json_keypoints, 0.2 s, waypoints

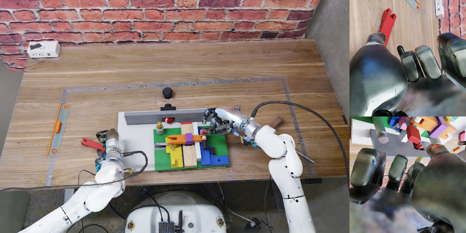R 486 -115 157, -2 86 -51, -100 -4 -3, 16, tips 43 -147 237, 44 -171 236, 32 -140 150, 53 -143 142, 67 -149 120. L 473 294 54, 30 69 -66, 93 -37 4, 34, tips -8 144 239, -7 188 237, 4 149 142, 22 154 132, 41 162 118. Camera 0 22 1123, 48 -2 -88, -5 -100 0
{"right": {"points": [487.7, -217.5, 219.0, 504.0, -114.0, 157.7, 467.6, -115.3, 156.6], "thumb": [42.7, -146.8, 236.9], "index": [43.9, -171.0, 236.5], "middle": [31.6, -140.3, 150.0], "ring": [53.2, -143.4, 142.3], "little": [67.0, -149.2, 119.7]}, "left": {"points": [437.0, 211.5, 133.2, 498.3, 284.4, 55.3, 448.0, 304.5, 53.4], "thumb": [-7.9, 143.9, 238.7], "index": [-6.9, 188.2, 236.6], "middle": [4.1, 149.1, 142.0], "ring": [22.1, 153.6, 132.4], "little": [40.8, 162.1, 118.0]}}

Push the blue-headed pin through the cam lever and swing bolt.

{"right": {"points": [487.2, -217.5, 218.8, 504.7, -114.3, 157.2, 466.9, -115.3, 156.3], "thumb": [42.8, -147.4, 236.6], "index": [44.0, -170.1, 236.0]}, "left": {"points": [435.9, 196.0, 123.5, 497.3, 274.1, 50.4, 444.0, 294.9, 50.3], "thumb": [-7.8, 144.1, 238.6], "index": [-6.7, 187.4, 236.4], "ring": [22.1, 153.5, 132.5]}}
